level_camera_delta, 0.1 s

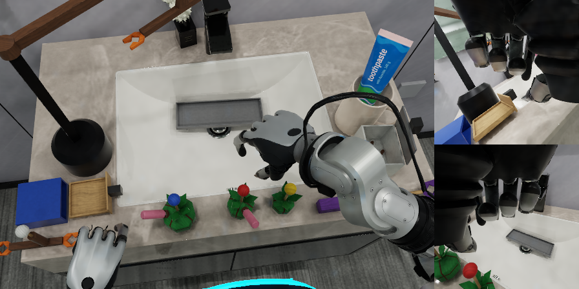R 52 508 217, -22 97 -7, 56 6 -83, 31, tips -11 -75 149, -12 -121 147, 6 -80 107, 19 -83 99, 33 -86 91. L -172 618 131, -8 79 61, 41 -53 74, 23, tips -5 76 146, -8 113 144, 7 78 106, 19 80 98, 33 85 91. Camera 669, 0 90 44, 100 0 0

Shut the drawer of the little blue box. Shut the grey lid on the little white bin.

R568486521497516510504t500499500i500501500 L485491524460484489504t500500500i500499500r500500500l500500500
